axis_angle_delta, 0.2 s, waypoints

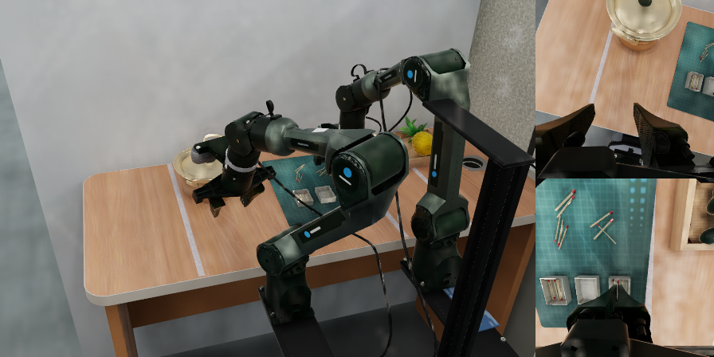R 296 -91 34, 3 1 -100, -4 -100 -1, 1. L 168 219 112, 37 10 -92, 27 -96 0, 60. Camera -690 379 734, 81 -23 -54, -27 -96 0

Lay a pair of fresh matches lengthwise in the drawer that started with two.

right position: -0.2 -0.1 -0.2; rotation: -0.19 0.98 0.08 1.2; gripper: 0.0
left position: 0.0 0.0 0.0; rotation: 0.21 0.75 -0.62 0.1; gripper: 6.0
